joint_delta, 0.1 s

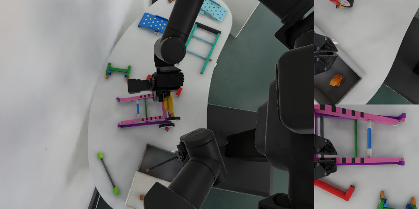R joints 83 -144 -63 -111 -149 23 -61, 391 -89 108, 17 -2 -99, 30 -95 7, 12. L joints 60 159 37 -148 34 48 -24, 227 133 100, 2 5 -100, -59 81 3, 7. Camera 329 160 963, 5 -23 -97, -98 -21 0

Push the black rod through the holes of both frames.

R500500500500500500500488 L475507472509463457482493
